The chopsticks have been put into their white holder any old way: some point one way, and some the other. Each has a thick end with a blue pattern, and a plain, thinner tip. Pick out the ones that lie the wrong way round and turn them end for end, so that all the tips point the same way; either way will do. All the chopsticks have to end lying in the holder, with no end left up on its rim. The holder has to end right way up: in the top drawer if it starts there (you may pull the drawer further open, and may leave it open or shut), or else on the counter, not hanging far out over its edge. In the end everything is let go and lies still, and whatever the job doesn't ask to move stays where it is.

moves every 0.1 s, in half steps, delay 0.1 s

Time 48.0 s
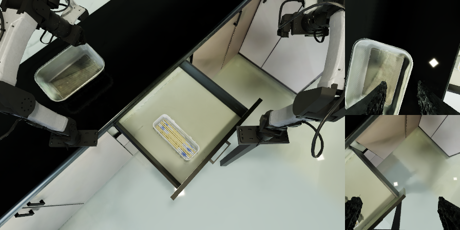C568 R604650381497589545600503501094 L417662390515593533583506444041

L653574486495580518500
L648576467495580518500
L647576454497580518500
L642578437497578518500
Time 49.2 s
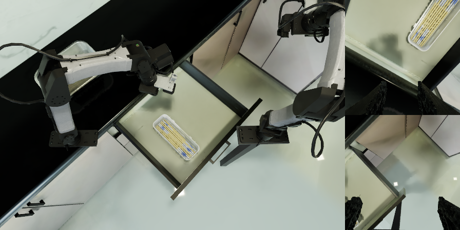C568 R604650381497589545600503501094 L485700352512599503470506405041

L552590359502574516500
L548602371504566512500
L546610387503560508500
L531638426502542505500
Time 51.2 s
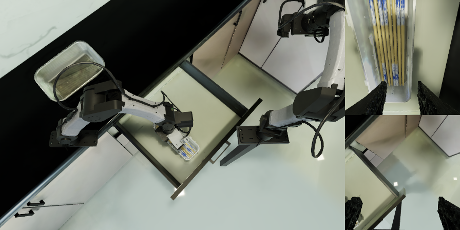C568 R604650381497589545600503501094 L496743320500600500425500434041

L494498500
L496498499
hold
hold
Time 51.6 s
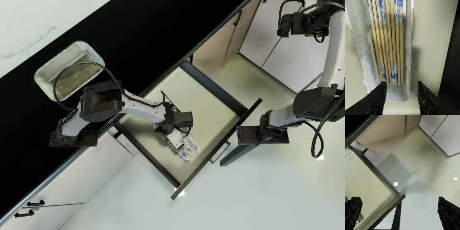C568 R604650381497589545600503501094 L496743320499600500425499434041

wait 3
L504504495
L507508488501498498500
L511516478501496496500
L513526466500494496500
L516538465500494496500
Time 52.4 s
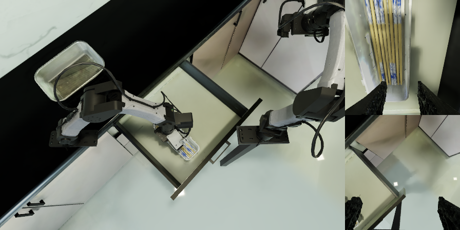C568 R604650381497589545600503501094 L495744319498600500425499434041

L517548472500492494500
L517554485501492492500
L518556492499492491500
L519558495499494491500
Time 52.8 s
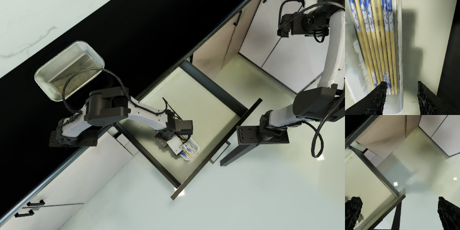C568 R604650381497589545600503501094 L495751315497600500425498434041

L519558495499494491500
L515550495500494494500
L512540496500494494500
L514524497500496494500
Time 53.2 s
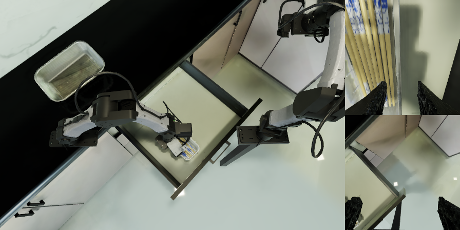C568 R604650381497589545600503501094 L494759315496600500425497434041

L517512496501496492500
L517506496501496492500
L517506496501496492500
L514506497500496494500
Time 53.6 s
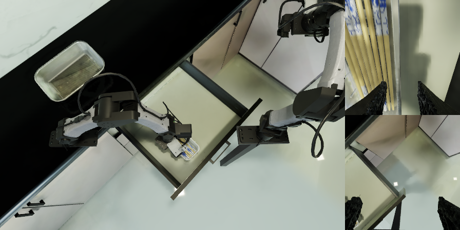C568 R604650381497589545600503501094 L494761315496600500425497434041

L512506496500496494500
L510506495500496496500
L506504496
L503504497
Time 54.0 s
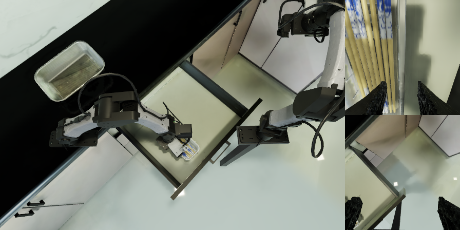C568 R604650381497589545600503501094 L495761315498600500426499433041

hold
hold
hold
hold
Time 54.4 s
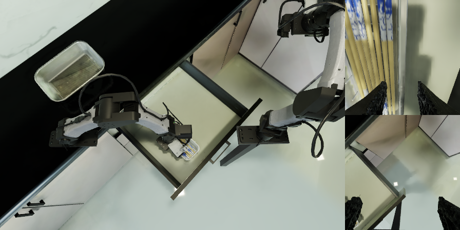C568 R604650381497589545600503501094 L496761315499600500427499432041

hold
L500498500500500500460
L500498500500500500460
L500498500500500500482
hold
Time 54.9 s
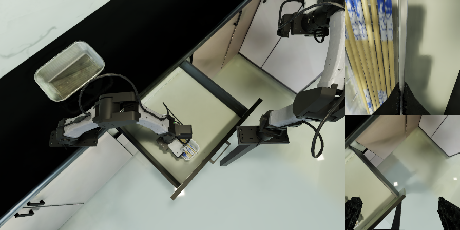C568 R604650381497589545600503501094 L496761315499600501427500432004

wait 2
L496500505498508499497
L491500512499516497497
L479498522499532497497
L466498532499548497497
L456498541500558500497
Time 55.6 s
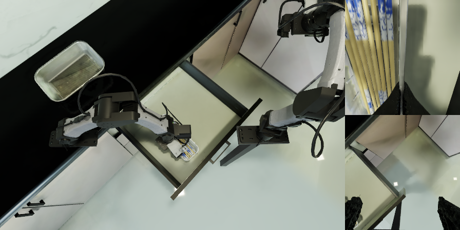C568 R604650381497589545600503501094 L495761315500600501423501436004

L452498548499562502497
L454498542499556504497
L457498535500550504497
L468498522500536504497
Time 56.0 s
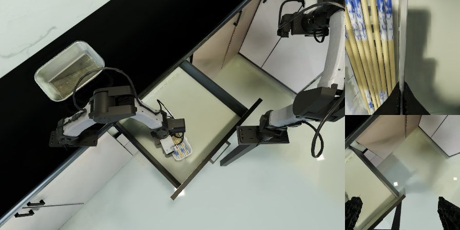C568 R604650381497589545600503501094 L490762320501600500410501456004

L473498513500524504497
L479498511500516504497
L481498510500512504497
L481498510500512506497
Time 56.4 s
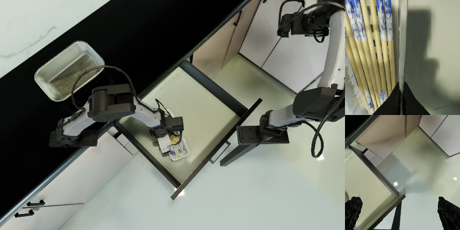C568 R604650381497589545600503501094 L489762321501600501407501464004

L481496510500510506497
L482498508498508506497
L485498505499504504497
L486496503
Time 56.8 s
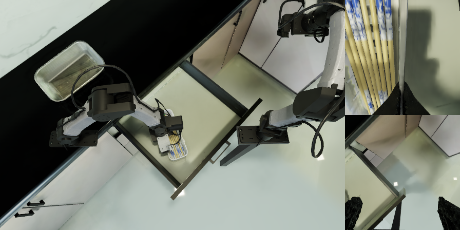C568 R604650381497589545600503501094 L488762322501600500405501468004

L489498500
L491496501
L496496500
L496498500
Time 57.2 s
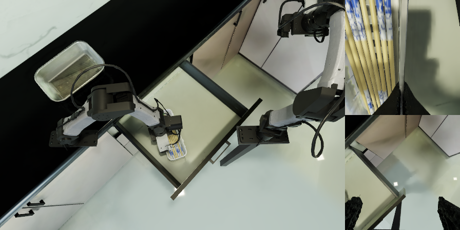C568 R604650381497589545600503501094 L487762322500600500405500469004

L496498499
L496498499
L496498500
L496498499
L496498499
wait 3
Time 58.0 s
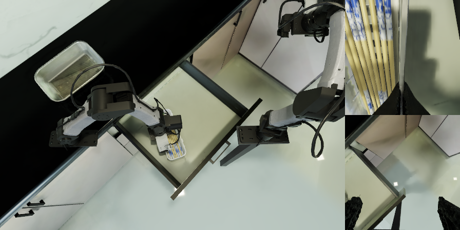C568 R604650381497589545600503501094 L486762322499600500405499469004

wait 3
L503498499
L504498500500500500527
L504498500500500500527
L508498501501500498519
L518498503503502493500
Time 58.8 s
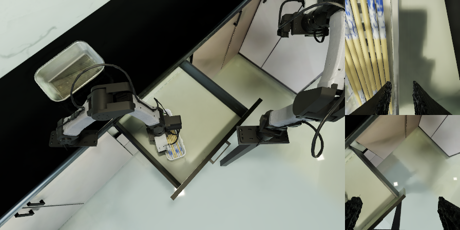C568 R604650381497589545600503501094 L484762322496600499405496468029

L521498502501502492500
L521498502501502492500
L520488503503502493500
L518478503502502494500
L516458502502502494500
L514440503
L510422502
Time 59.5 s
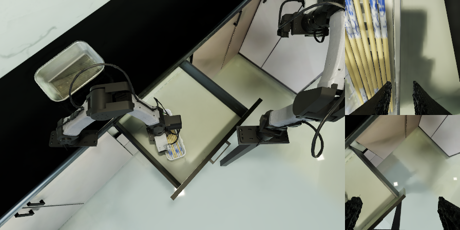C568 R604650381497589545600503501094 L485759322497600500405497468029

L504416501
L520428510500500504500
L540442518500500506500
L560458521
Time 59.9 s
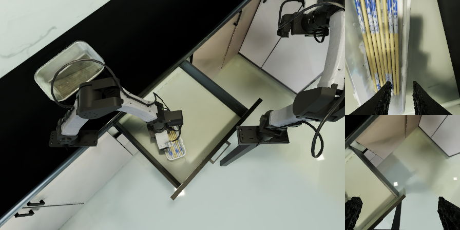C568 R604650381497589545600503501094 L489748323500600500405500468029

L554478521499502504500
L514508514498502510500
L484528509498502516500
L475528503498502516500
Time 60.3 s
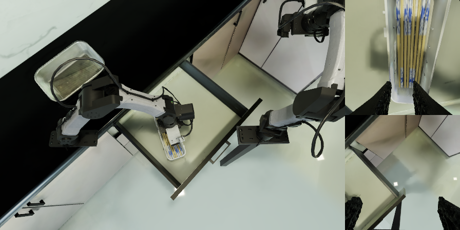C568 R604650381497589545600503501094 L500740325505600501406505467029

L484524502498502512500
L490520503499502508500
L494518504498502506500
L494516504
